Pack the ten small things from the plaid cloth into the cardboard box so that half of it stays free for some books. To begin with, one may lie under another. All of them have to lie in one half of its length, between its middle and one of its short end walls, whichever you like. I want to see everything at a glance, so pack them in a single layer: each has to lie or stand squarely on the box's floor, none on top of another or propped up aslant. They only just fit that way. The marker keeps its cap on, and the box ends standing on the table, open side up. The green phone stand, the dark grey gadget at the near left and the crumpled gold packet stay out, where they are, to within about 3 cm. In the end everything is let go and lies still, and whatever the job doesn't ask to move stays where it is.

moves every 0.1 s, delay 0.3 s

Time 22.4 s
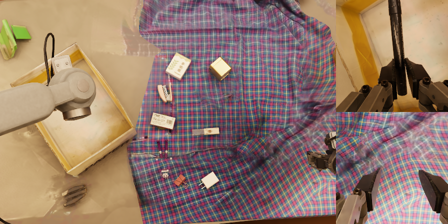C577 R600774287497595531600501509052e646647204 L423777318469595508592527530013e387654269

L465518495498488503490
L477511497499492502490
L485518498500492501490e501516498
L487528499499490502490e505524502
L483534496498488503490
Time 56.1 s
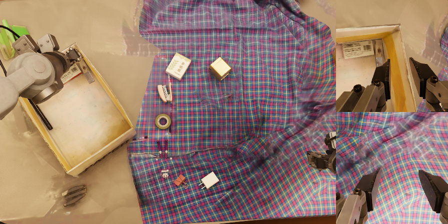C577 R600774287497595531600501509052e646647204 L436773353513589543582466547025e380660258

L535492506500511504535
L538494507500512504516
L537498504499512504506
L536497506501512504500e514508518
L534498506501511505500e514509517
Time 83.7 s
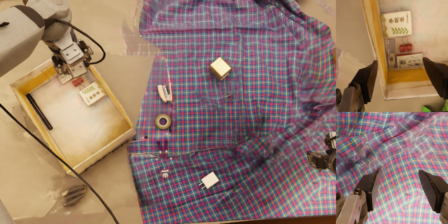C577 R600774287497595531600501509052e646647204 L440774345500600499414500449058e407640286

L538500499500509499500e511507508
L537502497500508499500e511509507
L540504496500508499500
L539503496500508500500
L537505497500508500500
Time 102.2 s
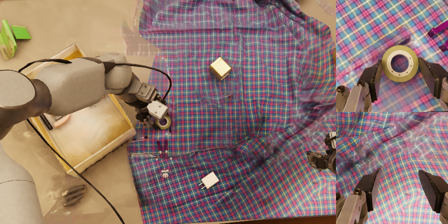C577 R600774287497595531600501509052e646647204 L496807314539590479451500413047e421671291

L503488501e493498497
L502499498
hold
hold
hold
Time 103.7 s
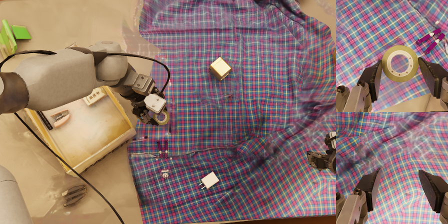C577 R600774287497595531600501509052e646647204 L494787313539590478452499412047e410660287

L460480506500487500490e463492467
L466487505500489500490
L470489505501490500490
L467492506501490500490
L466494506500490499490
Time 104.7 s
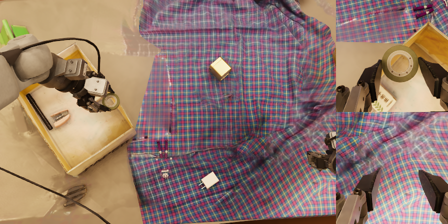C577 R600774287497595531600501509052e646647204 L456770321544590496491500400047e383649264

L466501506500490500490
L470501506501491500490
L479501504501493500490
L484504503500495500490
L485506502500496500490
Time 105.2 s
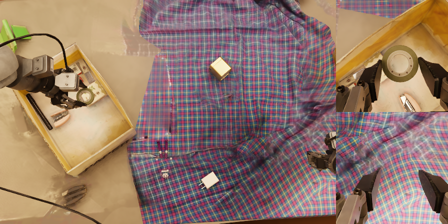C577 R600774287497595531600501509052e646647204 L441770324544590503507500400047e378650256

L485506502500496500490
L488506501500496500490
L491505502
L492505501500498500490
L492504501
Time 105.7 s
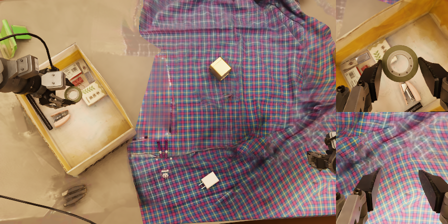C577 R600774287497595531600501509052e646647204 L434772326544590507515500401047e376651252

L492504500500498500490
L492504501500497500490
L495503500
L497502500
L498502500
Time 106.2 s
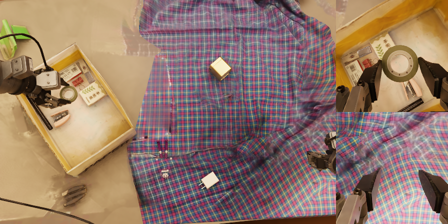C577 R600774287497595531600501509052e646647204 L431774326543590508518500402047e376651252

hold
hold
hold
hold
hold
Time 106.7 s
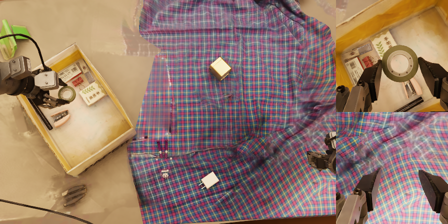C577 R600774287497595531600501509052e646647204 L430774326543590508519500402047e376652253

hold
L500512500
L500525500
L499535498
L498537498
L497537498
L497537498
L498537498
L498525498e507519505
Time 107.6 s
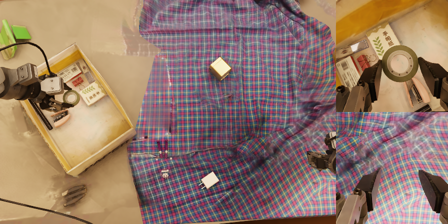C577 R600774287497595531600501509052e646647204 L430790327544590509518500402047e380659258

L498520499e505517502
L499520502
L500519500
L498515500
L498509502
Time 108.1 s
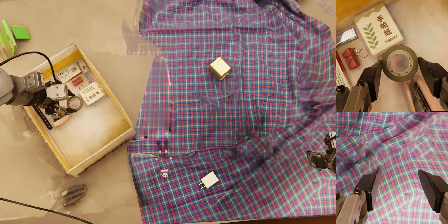C577 R600774287497595531600501509052e646647204 L430803326544590508518500402047e384667262

L499506501
L500503501500500500514
L501501501500500500506
hold
hold
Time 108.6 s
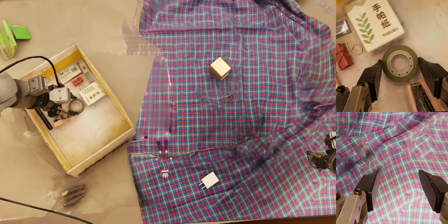C577 R600774287497595531600501509052e646647204 L429808326543590508518500402052e386671263

hold
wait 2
L501492500
L500484500
L499470501
L499461501
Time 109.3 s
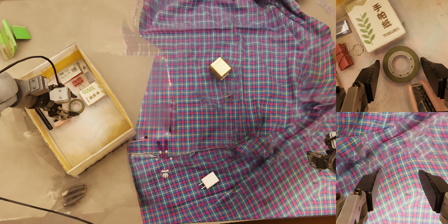C577 R600774287497595531600501509052e646647204 L430807326543590508519500402053e385668262

L501451502
L502446501e483478475
L502443502e484480472
L504442504
L503464504
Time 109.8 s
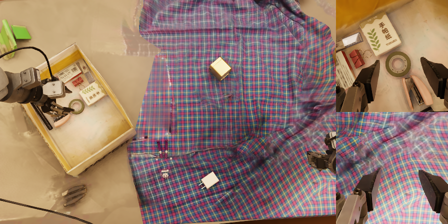C577 R600774287497595531600501509052e646647204 L429788325542590507519499402053e379660256

L502487503
hold
L498500499
L498500499
hold
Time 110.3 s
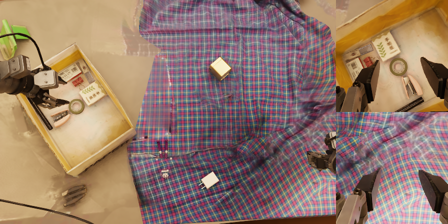C577 R600774287497595531600501509052e646647204 L430773327544590508518500402053e375654249

hold
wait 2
L513500493500499501500
L526500486499497502500
L537500482499497502500
L538499483500497502500
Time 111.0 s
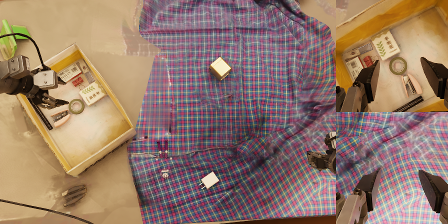C577 R600774287497595531600501509052e646647204 L430774326542590509520500402053e375654249

L538498482499497501500
L527498486
L526499487500498501500
L530500486500496502500
L539499480498497501500
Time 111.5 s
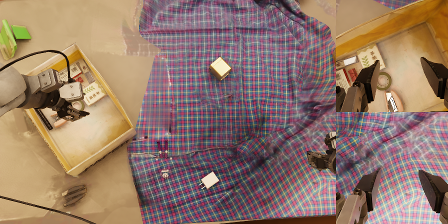C577 R600774287497595531600501509052e646647204 L446773317538592510525500403053e374654247

L528500486
L527499487500499501500
L529500486499496502500
L539499480498497501500
L527500487
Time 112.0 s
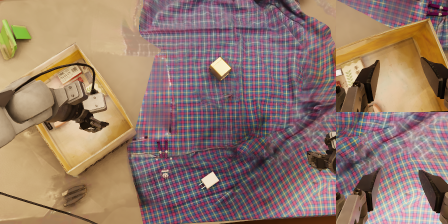C577 R600774287497595531600501509052e646647204 L457774311532594512533501405053e375656249

L527500486499499500500
L529501486499496502500
L538500481499497502500e517492534
L525500485
L523501487499499502500
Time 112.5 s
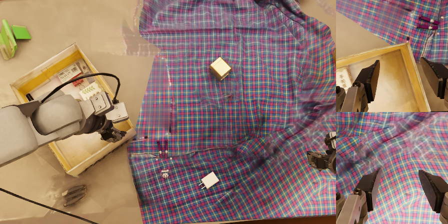C577 R600774287497595531600501509052e646647204 L472774303529595512539500408053e379659255

L528502486499496502500
L535501482499498502500
L524501486e519497525
L524503486499499501500e521500525
L527503487499496502500
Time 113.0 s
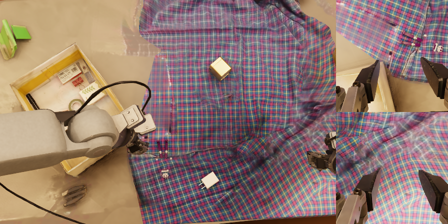C577 R600774287497595531600501509052e646647204 L486774296524596513544501410053e388658269

L535503482498497502500
L526502486e526503524
L526503487499498501500e530499525
L526505488499496503500
L534506484499497502500
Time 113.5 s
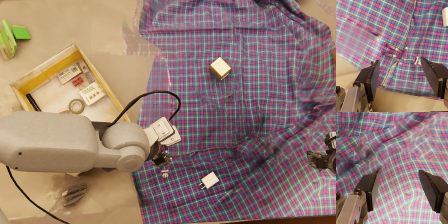C577 R600774287497595531600501509052e646647204 L500776287520597511549500413053e403662282

L524505489499497500500e532500520
L524506488498497500500e536496521
L524509490499497503500
L532510486499497502500
L524507489499497501500
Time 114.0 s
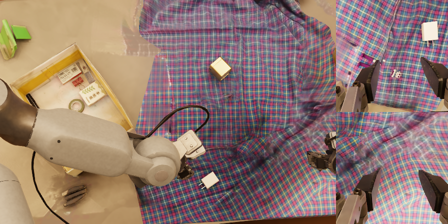C577 R600774287497595531600501509052e646647204 L512779280516598510554500416053e420665291

L523511490
L526516489e529521504
L528519485
L519514490
L509516494
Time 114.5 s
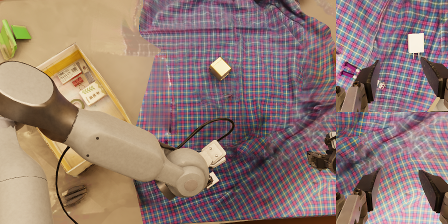C577 R600774287497595531600501509052e646647204 L524783274515598510556500417053e433671295

L505519497e502522492
L504519497e500523491
L503516497
L503512499
L502510498
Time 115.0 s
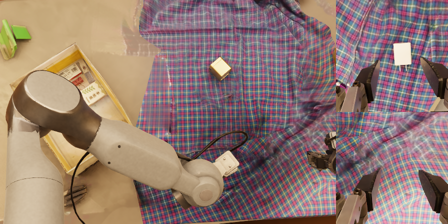C577 R600774287497595531600501509052e646647204 L529792270514598510556500417053e440680294

L502509498
L502508499e499512494
L503508499e499512494
L502508499
L502505500
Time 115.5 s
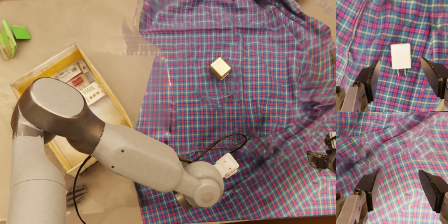C577 R600774287497595531600501509052e646647204 L530796270514598510556500417053e441684292

L502502499
L501501499
hold
hold
hold
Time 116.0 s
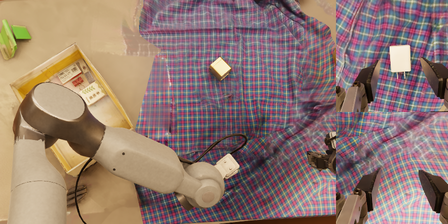C577 R600774287497595531600501509052e646647204 L531798270514598510557500418053e441687290

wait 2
L501508499
L501515498
L498518498
L498517499
L499513500e498512493
L499509500e497511493
L499504500500500500468
L499501501500500500468
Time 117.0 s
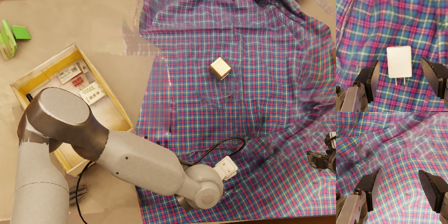C577 R600774287497595531600501509052e646647204 L531806269515598510556500417053e442690289

L499500500500500500478
L499500500500500500489
L499500500500500500489
L499500500500500500489
L499492500
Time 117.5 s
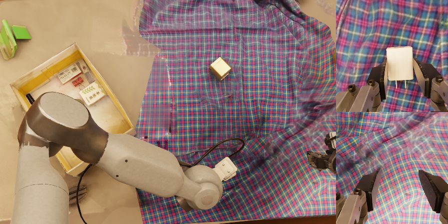C577 R600774287497595531600501509052e646647204 L531806269515598510557500418032e440691288

L500484500
L502467501
L502455502
L503469502
L503488502
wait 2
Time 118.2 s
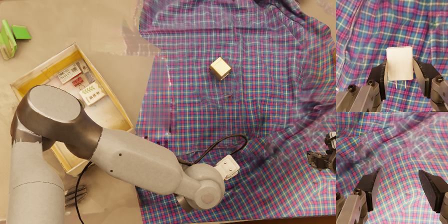C577 R600774287497595531600501509052e646647204 L531793269515598510557500418032e438687290

hold
L496485502500495501490
L492471504501491501490
L482462511502488500490
L469462516502485500490
L466472518502486500490
L470481515501489500490
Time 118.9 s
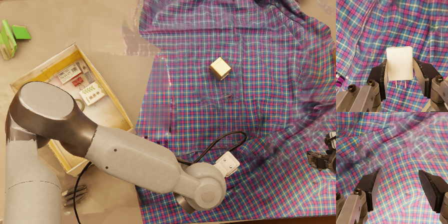C577 R600774287497595531600501509052e646647204 L526784271511599512566502425032e434684290

L470486514501490501490
L481490510501493501490
L480493510501493500490
L473493513501491500490e479481495
L468492516501489501490e477478494
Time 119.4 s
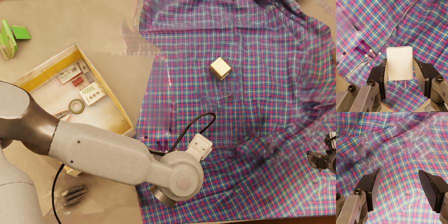C577 R600774287497595531600501509052e646647204 L509775280507598516580505441032e418676288

L478494511501493501490
L477497511501493501490
L472497512500491501490
L467496515500489501490
L479496511501493500490
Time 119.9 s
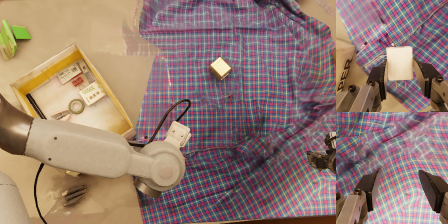C577 R600774287497595531600501509052e646647204 L498772286503598519588506452032e409670285

L479497511501493501490e488486494
L473498513501491501490e485485491
L466498518501489501490
L476499512500492501490
L477499512500492501490
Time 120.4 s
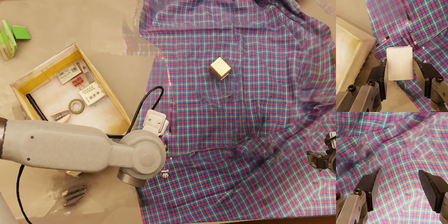C577 R600774287497595531600501509052e646647204 L484771293498598519594508466032e400665280

L472499514501490501490
L466500518501489502490
L477500513500493501490
L477499514501493501490
L472499515501490501490
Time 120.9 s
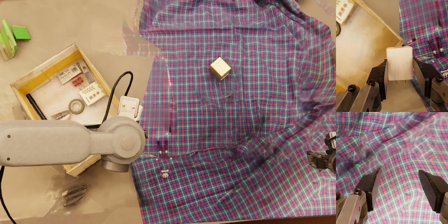C577 R600774287497595531600501509052e646647204 L469771300493598518598510483032e392661273

L466499517501489501490
L477499513501492501490
L477500513500492501490
L472500515500491501490
L464499519501489501490
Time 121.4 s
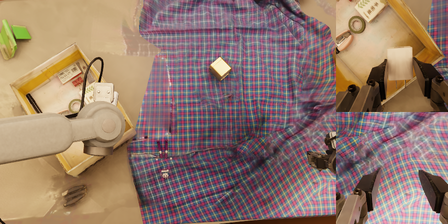C577 R600774287497595531600501509052e646647204 L456771307488598517599512498032e386658267

L476499513500492501490
L476500513500492501490
L472501515500491501490
L465501517500489502490
L476500513501492501490
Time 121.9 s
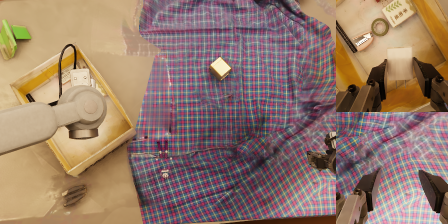C577 R600774287497595531600501509052e646647204 L444771313484598515598514512032e383657263

L476501513501493501490
L471503515500491501490
L465504518500489502490
L475502513500492501490
L476504512500492501490
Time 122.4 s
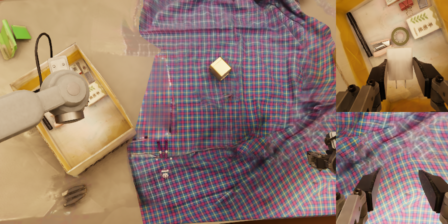C577 R600774287497595531600501509052e646647204 L428772320479597512594517529032e381656261

L472507514500490501490
L466509516500489501490e500510499
L477506511500493501490e500510498
L477510510500492501490
L474515512499490501490
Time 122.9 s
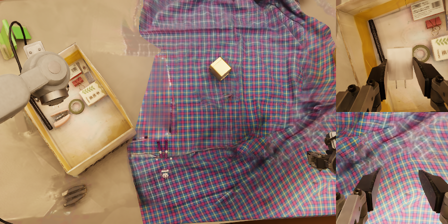C577 R600774287497595531600501509052e646647204 L415775328476597508588518543032e382658261

L469518513499489502490
L479513510500493501490
L486520507500495500490e505517503
L489529506500496500490e509523505
L488536505499495501490
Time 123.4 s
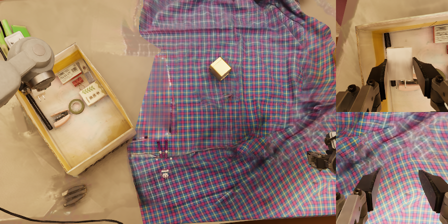C577 R600774287497595531600501509052e646647204 L403782333474596504581520555032e384663263

L491523503499497501490
L495521503
L496527504
L498529500e509521503
L497524498e507519500
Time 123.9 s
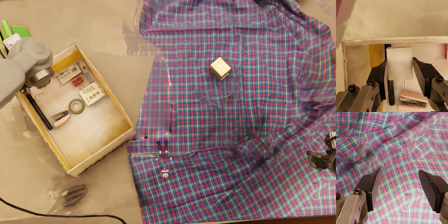C577 R600774287497595531600501509052e646647204 L400795336473596502579520558032e388671265

L499516499
L500511500
L500507501
L500507500
L500504500500500500514
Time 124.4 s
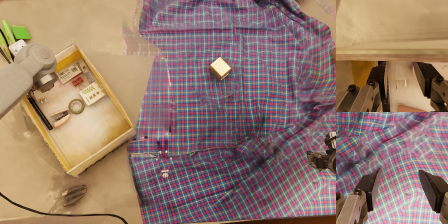C577 R600774287497595531600501509052e646647204 L399803336473596502578521558032e391676267

L500502500500500500506
hold
hold
hold
hold
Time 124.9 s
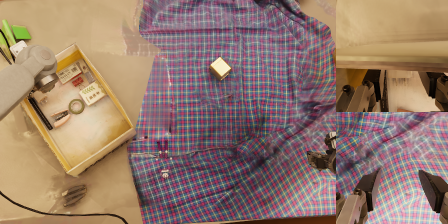C577 R600774287497595531600501509052e646647204 L399805336473596502578521558038e391677267

hold
L500493500
L500486500
L500474501
L501466502
L502456503
L503450503e485485485
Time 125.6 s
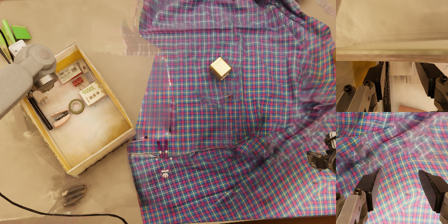C577 R600774287497595531600501509052e646647204 L399800335473596501578522558038e389674265

L503447504e486486484
L504447504
L504468503
L503488504
hold
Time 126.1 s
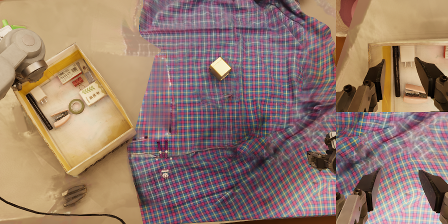C577 R600774287497595531600501509052e646647204 L399777335473596501578522558038e383668260

hold
hold
L512496493500501499526
L525492488500503499526
L533493486500505498518
L535496486500505497505
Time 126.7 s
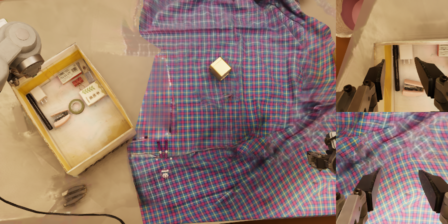C577 R600774287497595531600501509052e646647204 L401773335473596502579521558045e382665259

L534497485500505497500
L523498489500504497500
L523499488500504497500
L528500485500505497500
L536500483499506497500
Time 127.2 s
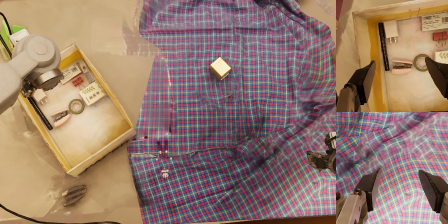C577 R600774287497595531600501509052e646647204 L416771328478597504584517551064e381665258

L523500489499504498500
L524500489499504498500
L529500486500505498500
L536501482499506497500
L524501487499504498500
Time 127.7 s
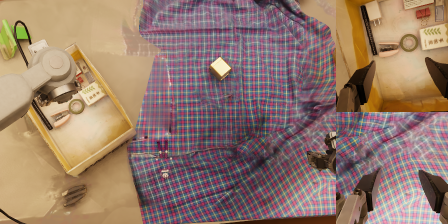C577 R600774287497595531600501509052e646647204 L430770321482598505589514544064e381665258

L523501488499504498500
L528501486499505497500
L535501483499506497500
L524500488500504498500e504497508
L524500488500505498500e505497509
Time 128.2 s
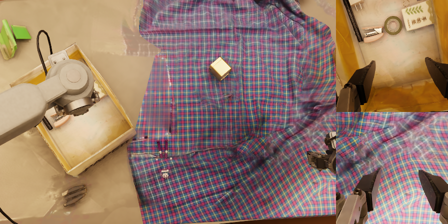C577 R600774287497595531600501509052e646647204 L442770314487599504593511536064e383667260

L528499487499505498500
L535500485499506497500
L523500489499504498500
L522502488499504498500
L528502486499505498500
